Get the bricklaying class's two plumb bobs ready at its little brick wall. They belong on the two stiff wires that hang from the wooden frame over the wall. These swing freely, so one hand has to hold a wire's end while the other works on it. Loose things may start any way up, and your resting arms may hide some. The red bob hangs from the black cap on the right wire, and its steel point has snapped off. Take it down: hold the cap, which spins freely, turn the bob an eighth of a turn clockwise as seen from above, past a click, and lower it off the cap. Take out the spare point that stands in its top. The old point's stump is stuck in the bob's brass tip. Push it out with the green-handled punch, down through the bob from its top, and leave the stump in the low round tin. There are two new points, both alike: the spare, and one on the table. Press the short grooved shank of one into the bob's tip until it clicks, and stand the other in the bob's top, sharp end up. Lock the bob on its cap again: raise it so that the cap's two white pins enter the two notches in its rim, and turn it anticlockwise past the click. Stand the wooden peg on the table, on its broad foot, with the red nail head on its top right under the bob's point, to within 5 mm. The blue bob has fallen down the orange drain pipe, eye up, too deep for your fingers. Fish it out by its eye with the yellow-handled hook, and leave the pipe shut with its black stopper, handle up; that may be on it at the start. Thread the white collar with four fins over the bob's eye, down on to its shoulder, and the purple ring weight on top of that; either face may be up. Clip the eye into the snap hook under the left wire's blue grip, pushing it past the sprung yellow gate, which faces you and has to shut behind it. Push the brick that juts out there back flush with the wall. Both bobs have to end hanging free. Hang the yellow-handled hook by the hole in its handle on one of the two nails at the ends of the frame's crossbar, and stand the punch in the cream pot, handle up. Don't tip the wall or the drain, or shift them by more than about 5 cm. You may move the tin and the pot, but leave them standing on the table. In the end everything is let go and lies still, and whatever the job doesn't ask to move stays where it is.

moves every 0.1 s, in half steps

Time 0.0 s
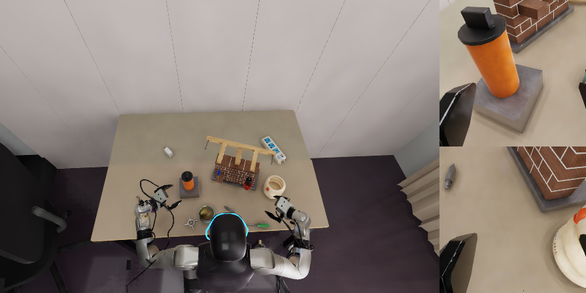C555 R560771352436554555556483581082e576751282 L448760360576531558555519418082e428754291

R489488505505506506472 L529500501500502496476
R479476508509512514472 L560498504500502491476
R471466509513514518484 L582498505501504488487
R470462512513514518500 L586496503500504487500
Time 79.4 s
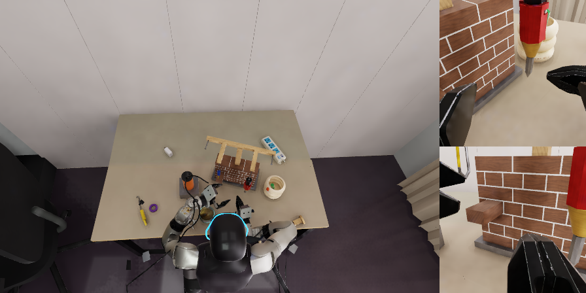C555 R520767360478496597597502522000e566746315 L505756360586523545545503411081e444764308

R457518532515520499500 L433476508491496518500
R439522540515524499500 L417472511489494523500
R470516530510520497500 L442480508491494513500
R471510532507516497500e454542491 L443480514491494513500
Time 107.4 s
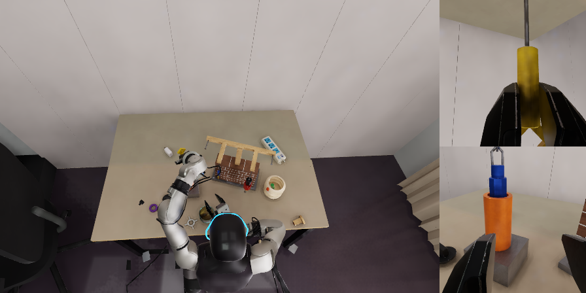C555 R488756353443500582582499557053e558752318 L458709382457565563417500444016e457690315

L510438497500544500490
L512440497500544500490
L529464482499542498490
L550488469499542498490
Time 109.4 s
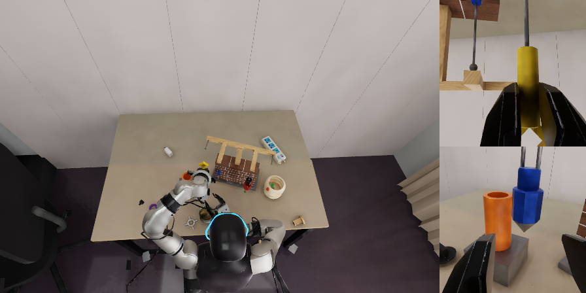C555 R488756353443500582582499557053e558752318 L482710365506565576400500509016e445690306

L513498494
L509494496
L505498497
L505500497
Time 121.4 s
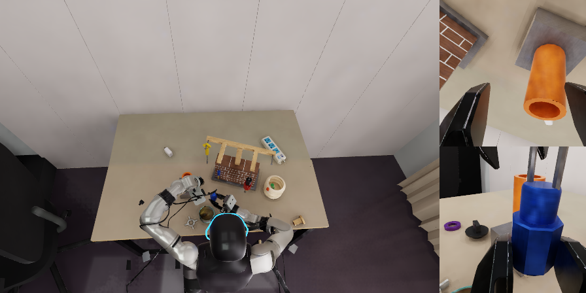C555 R489764358413500550550499587030e565749315 L471752365510593536411524462059e436709316

L496554451472472484500
L498548454474472484500
L495554453472472484500
L493558452471470485500
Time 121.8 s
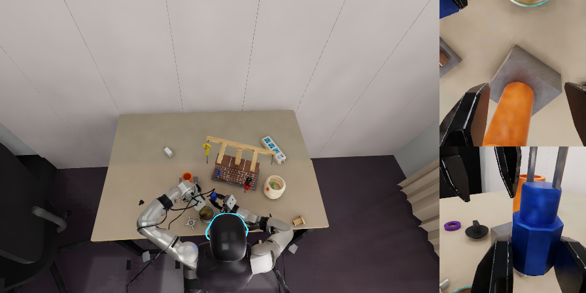C555 R489764358413500550550499587030e565749315 L469763356514597519424523439059e432713313

L492560451471470485500
L492560451471470485500
L492560451471472485500
L492558451470472483500
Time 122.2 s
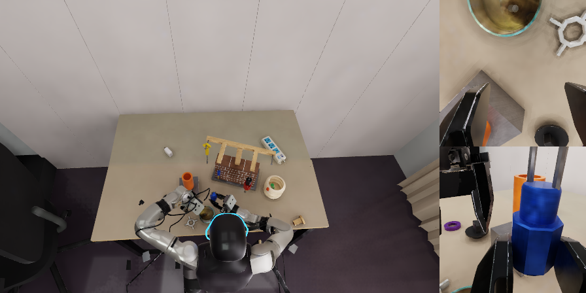C555 R489764358413500550550499587030e565749315 L466772349518598507437517424059e430715311

L497536466481482489500
L499532470484484490500
L499534470482484491500
L498538468480482490500
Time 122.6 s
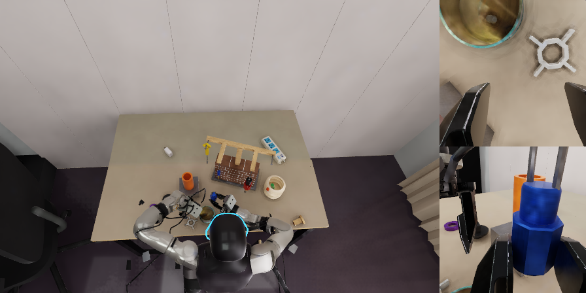C555 R489764358413500550550499587030e565749315 L464780342525597496451509413059e429718310

L499522480488488493500
L499518485490490494500
L499518485493492495500
L500518482490492494500
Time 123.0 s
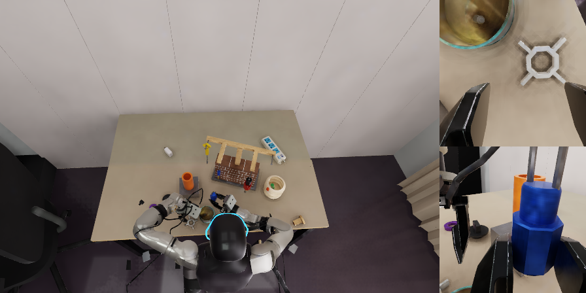C555 R489764358413500550550499587030e565749315 L463784340528596493458505410059e428719309

L501516484491494495500
L501514484493494495500
L502514486493494495500
L504514485493494495500
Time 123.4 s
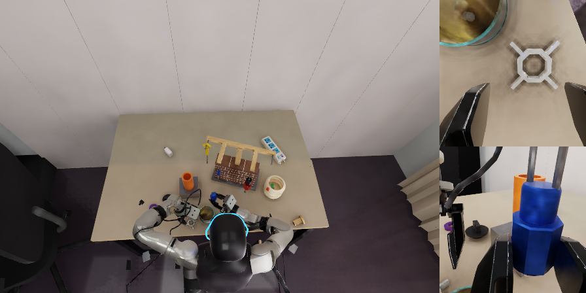C555 R489764358413500550550499587030e565749315 L463786338530595490462503407059e428720309

L505512487493496495500
L506508488496500495500
L505504493
L506502495
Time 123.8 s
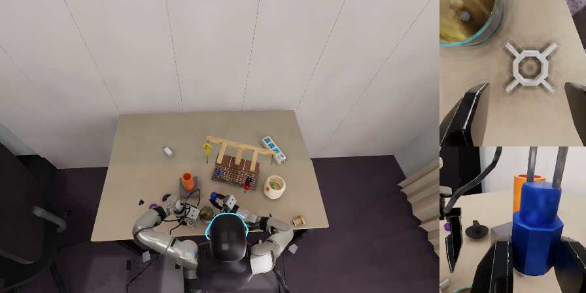C555 R489764358413500550550499587030e565749315 L462787337531594489464501407059e428721309

L505502496
L505502493
L505502493
L506502495
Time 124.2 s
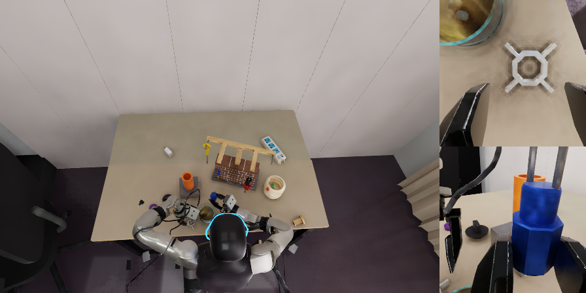C555 R489764358413500550550499587030e565749315 L462787337532594489464501407059e428721309

L505500497
L504500498
hold
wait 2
L505516496
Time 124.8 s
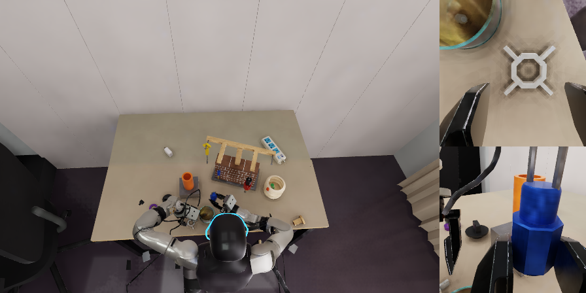C555 R489764358413500550550499587030e565749315 L463788337532594489464501407059e428721309

L507530492
L506542490
L503544492
L498534496
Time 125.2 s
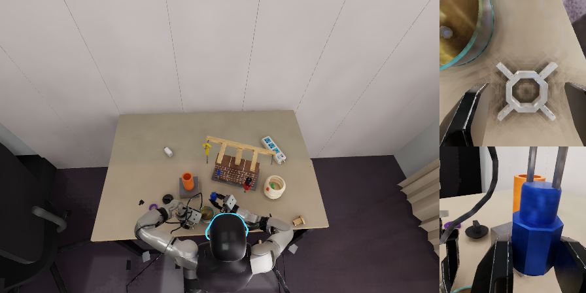C555 R489764358413500550550499587030e565749315 L466794334534593487463501407059e428724311

L496522500
L495512503499500503460
L494506501499500503460
L494504501499500503460
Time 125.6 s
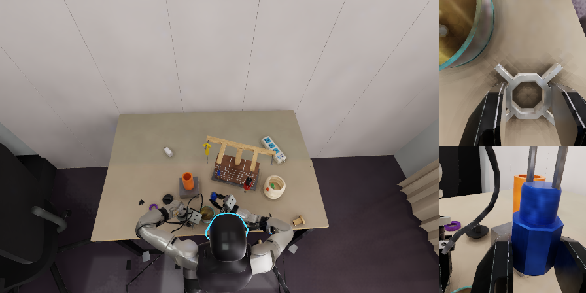C555 R489764358413500550550499587030e565749315 L466796335533593488463501407034e429725312

L495502498501500502467
L493502499501500502467
L493502499499500503467
L495472503499498503490
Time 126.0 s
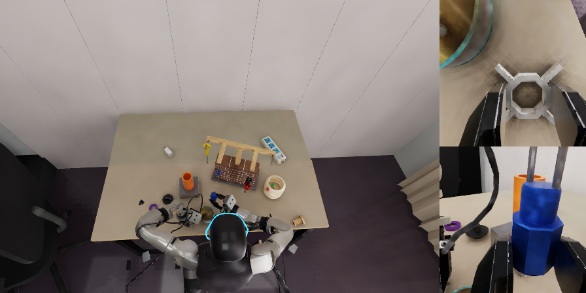C555 R489764358413500550550499587030e565749315 L465795335533594488463501407034e429724312

L494442505498496501490
L499432507499494498490
L509428514498490496490
L513424518498484496490
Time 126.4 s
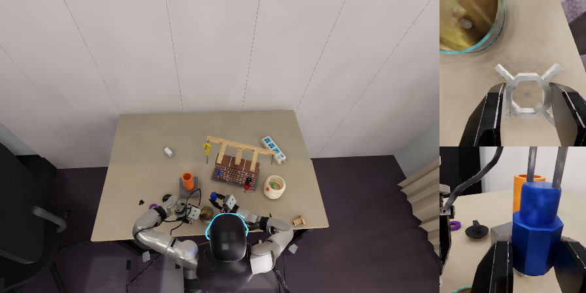C555 R489764358413500550550499587030e565749315 L464784337533594489467501406034e428720309

L513418523498480496490
L510446515498486496490
L514446511499484498490
L520434510501480502490
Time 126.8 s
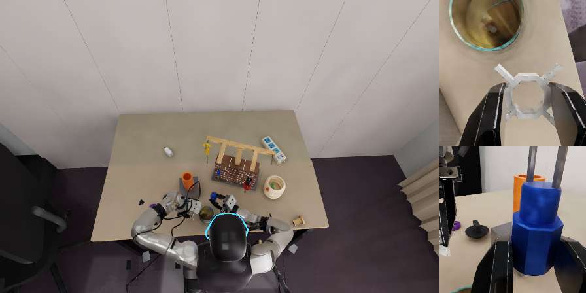C555 R489764358413500550550499587030e565749315 L466773340534594492477500403034e428716307

L527418514503478501490
L519446507500484500490
L523450507501482502490
L530440508502480504490
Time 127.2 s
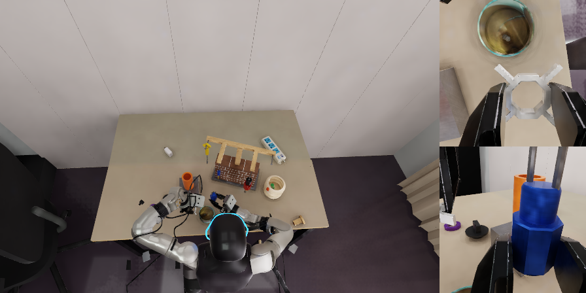C555 R489764358413500550550499587030e565749315 L469764341534594496486501401034e429713307

L538426510504476503490e519480522
L525450506501482502490e512492516
L532450511503480501490
L541442520504478500490
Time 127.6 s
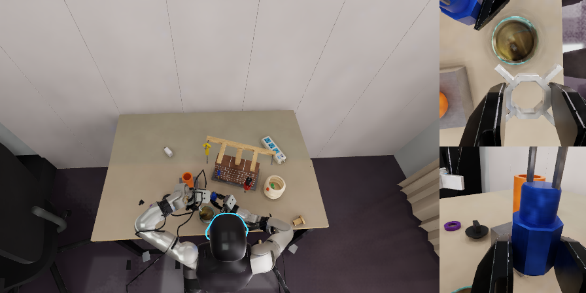C555 R489764358413500550550499587030e565749315 L476753343531595501499502400034e433709311

L550432525504472500490
L531454518502478499490
L534462524500478496490
L538466533500478496490
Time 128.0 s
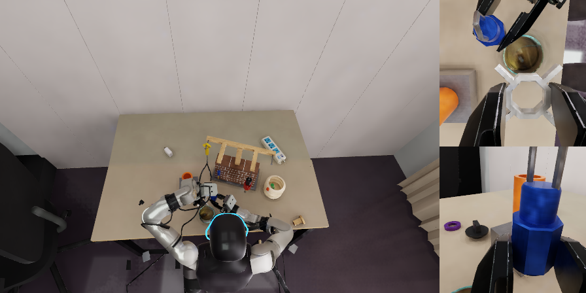C555 R489764358413500550550499587030e565749315 L481747346530595505510502401034e438705316

L544464536502478495490
L534468534502480495490
L526474525502484495490
L520486524504488494490
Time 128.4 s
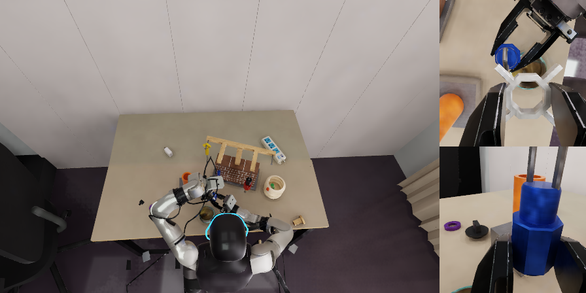C555 R489764358413500550550499587030e565749315 L489742351531595507521500402034e446703321

L517496521505490496490
L518500518503492496490
L514500515503494496490
L514498515502494495490e512492501
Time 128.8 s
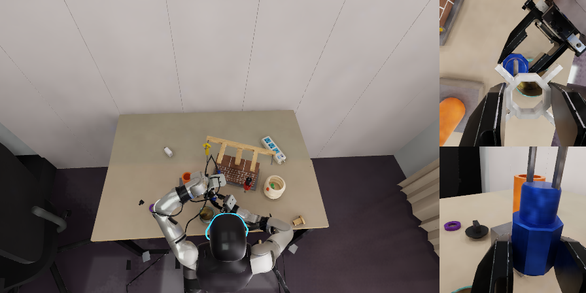C555 R489764358413500550550499587030e565749315 L491744354532594509525501403034e448704323

L513500514502494495490e512492501
L513502514
L510502511
L506498508
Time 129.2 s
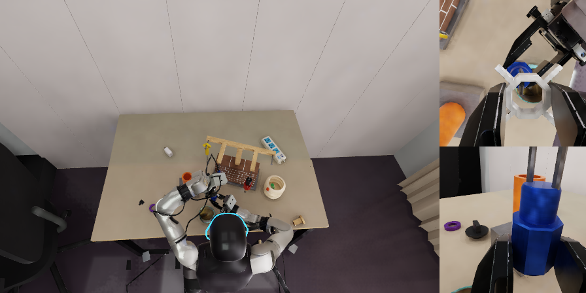C555 R489764358413500550550499587030e565749315 L492744355533594509527500404034e449703324

L503496505
L503496505
L504496503
L502496504
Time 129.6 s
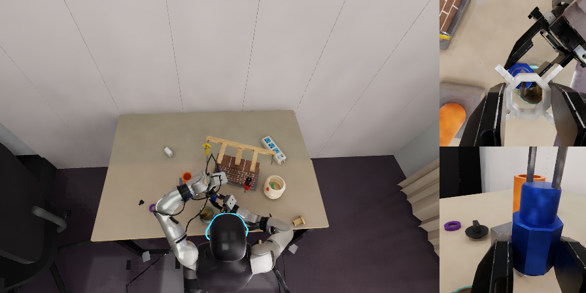C555 R489764358413500550550499587030e565749315 L492744356533594510527500404034e450703324

L501496502
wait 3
L505504502
L509510505
L508522503
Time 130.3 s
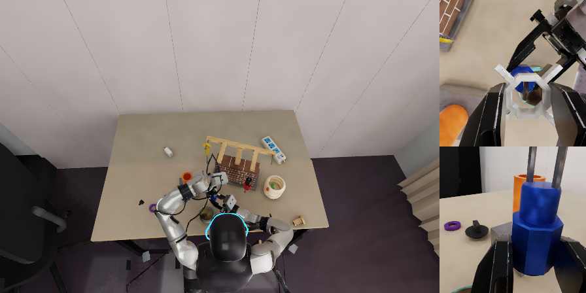C555 R489764358413500550550499587030e565749315 L493745356533594511527501404034e450704324

L503530501
L501532497
L501530497
L501520497
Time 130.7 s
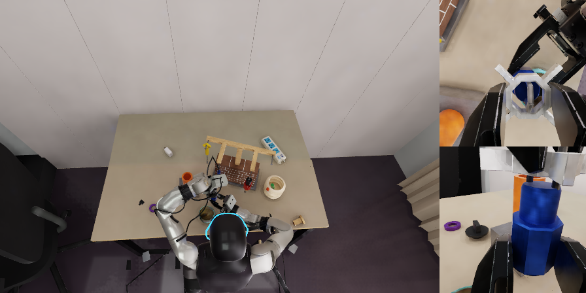C555 R489764358413500550550499587030e565749315 L493751357533594511527501404034e449707326

L500516500
L500516500e496500497
L499518498e496500497
L496516497
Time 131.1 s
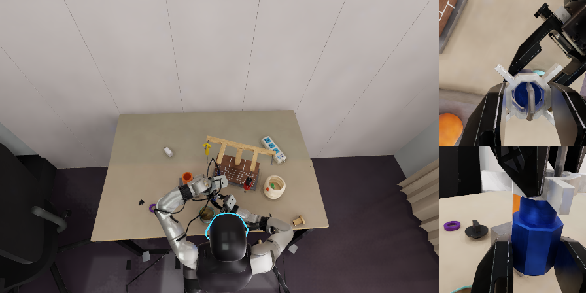C555 R489764358413500550550499587030e565749315 L494753357533594511527502404034e449708326

L498516496
L497518499
L497520499
L497516499
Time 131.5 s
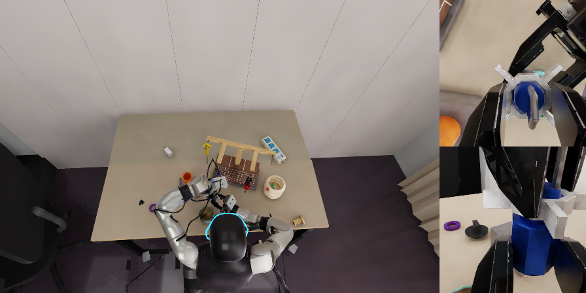C555 R489764358413500550550499587030e565749315 L493756357533594511527502404034e448709326

L499510498
L498506496
L499502498
L499502498
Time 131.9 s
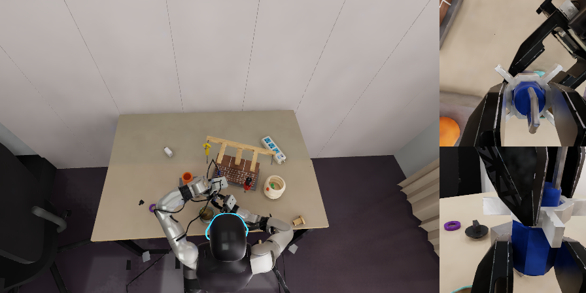C555 R489764358413500550550499587030e565749315 L493757357533594511527502404034e448709326

L497502499
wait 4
L499502498498500501521
L499502498498500501521
L500500500500500500517
hold
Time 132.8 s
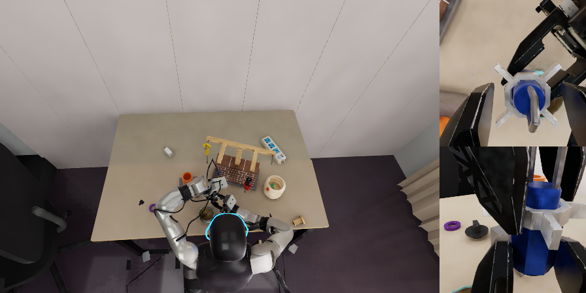C555 R489764358413500550550499587030e565749315 L493757356533594510527501404053e448709326

hold
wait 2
L492472497
L482442495
L481452498
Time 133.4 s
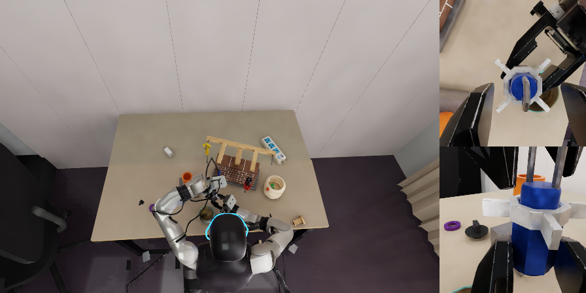C555 R489764358413500550550499587030e565749315 L493752356534593510526501403053e448707325

L458492500496494506513
L437518497495490509513
L431522500498492510507
L434530496496494511500
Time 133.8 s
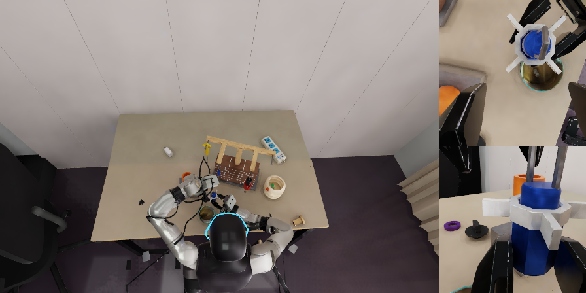C555 R489764358413500550550499587030e565749315 L484751356531595510531500405065e443706321

L430536498496494511500
L427540500496492511500
L428540499496494511500
L428540499496494511500
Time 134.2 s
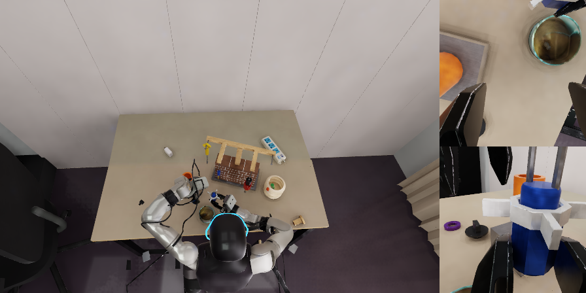C555 R489764358413500550550499587030e565749315 L471758355526596509536499407065e437709317

L428538499496494511500
L427538500496494511500
L426540498496494511500
L425538501496492511500
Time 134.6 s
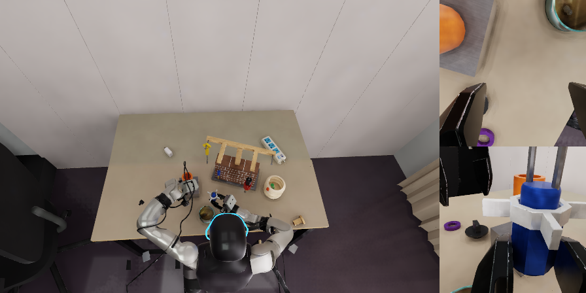C555 R489764358413500550550499587030e565749315 L457765354519598507541499409065e433711313

L427538500496492511500
L425538501496492511500
L424538499496492511500
L424538499496492511500
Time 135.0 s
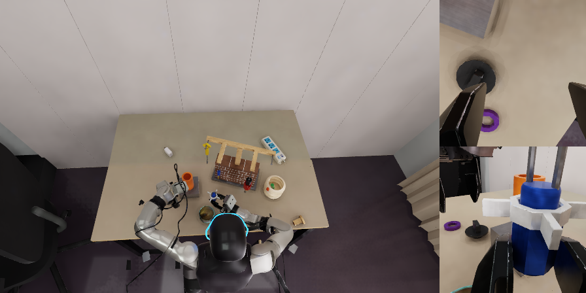C555 R489764358413500550550499587030e565749315 L444772354514599506546499411065e430714311

L422538500496492511500
L424536499496492511500
L422534500496492511500
L423534497496492511500
